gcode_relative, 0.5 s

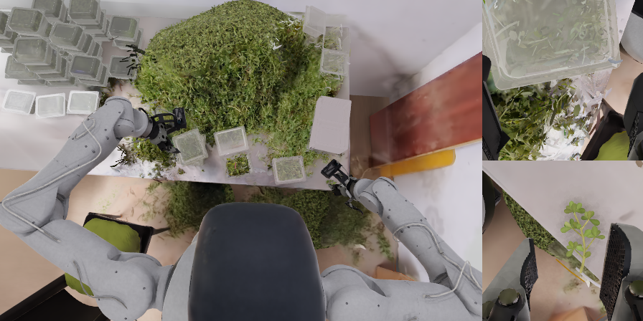R 319 -352 74, 24 26 -94, 72 -69 -1, 41. L 415 273 203, -2 -44 -90, -94 -30 17, 74. Camera 181 9 1135, 19 2 -98, 7 -100 -1

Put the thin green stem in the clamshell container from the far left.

T1 G91 G1 X-0.7 Y-8.0 Z-17.3 A-0.1 B0.0 C-0.9 S42.2
T2 G91 G1 X0.0 Y0.0 Z0.0 A0.0 B0.0 C0.0 S74.6
